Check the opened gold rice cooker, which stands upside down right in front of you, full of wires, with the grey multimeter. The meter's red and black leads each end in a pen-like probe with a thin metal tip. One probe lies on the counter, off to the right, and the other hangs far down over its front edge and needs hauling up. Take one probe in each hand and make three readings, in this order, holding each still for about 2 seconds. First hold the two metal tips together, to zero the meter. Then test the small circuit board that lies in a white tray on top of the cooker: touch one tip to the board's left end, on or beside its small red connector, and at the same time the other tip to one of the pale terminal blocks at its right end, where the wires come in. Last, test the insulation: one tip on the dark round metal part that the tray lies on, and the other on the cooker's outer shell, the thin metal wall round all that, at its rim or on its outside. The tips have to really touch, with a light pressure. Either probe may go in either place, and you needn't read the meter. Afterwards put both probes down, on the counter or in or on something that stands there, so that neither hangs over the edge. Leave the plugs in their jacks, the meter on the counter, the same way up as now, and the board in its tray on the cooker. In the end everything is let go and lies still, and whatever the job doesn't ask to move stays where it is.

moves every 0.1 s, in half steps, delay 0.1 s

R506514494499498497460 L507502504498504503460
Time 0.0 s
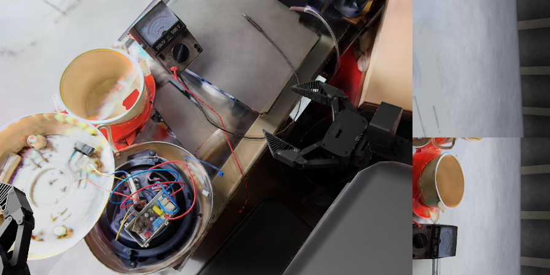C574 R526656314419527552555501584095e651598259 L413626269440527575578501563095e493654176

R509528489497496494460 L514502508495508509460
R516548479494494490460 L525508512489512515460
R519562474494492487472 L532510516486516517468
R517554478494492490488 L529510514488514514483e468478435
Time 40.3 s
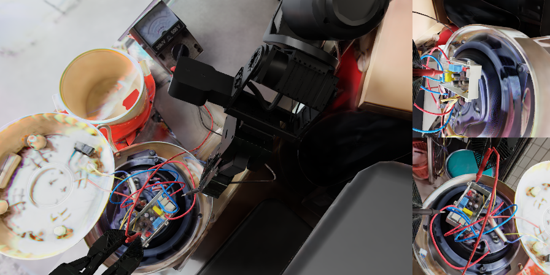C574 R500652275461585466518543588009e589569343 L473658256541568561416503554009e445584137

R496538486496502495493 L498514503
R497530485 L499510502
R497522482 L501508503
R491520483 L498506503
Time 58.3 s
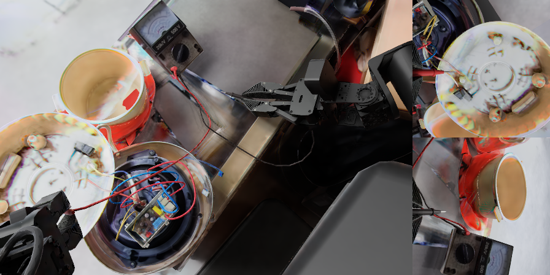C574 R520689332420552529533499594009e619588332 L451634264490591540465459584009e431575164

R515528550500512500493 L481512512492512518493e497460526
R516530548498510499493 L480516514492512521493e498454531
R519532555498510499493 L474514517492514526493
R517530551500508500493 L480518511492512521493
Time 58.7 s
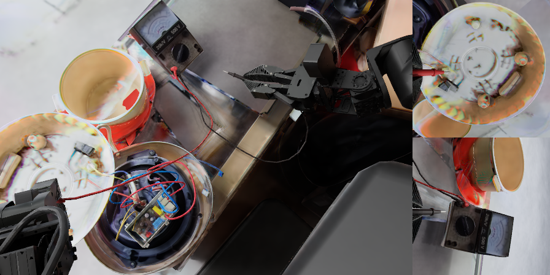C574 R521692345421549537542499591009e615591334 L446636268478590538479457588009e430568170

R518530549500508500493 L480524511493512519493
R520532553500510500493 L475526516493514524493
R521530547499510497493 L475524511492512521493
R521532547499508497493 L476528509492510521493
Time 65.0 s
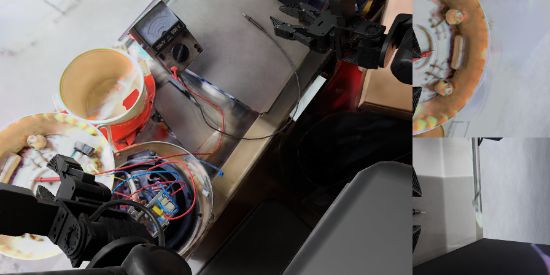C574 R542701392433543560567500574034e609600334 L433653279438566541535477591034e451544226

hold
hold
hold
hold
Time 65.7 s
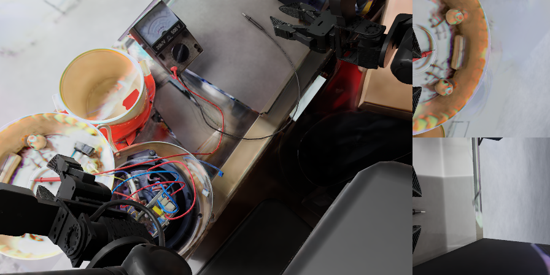C574 R542701392433543560567500574034e609600334 L433653279438566541535477591034e451544226

done
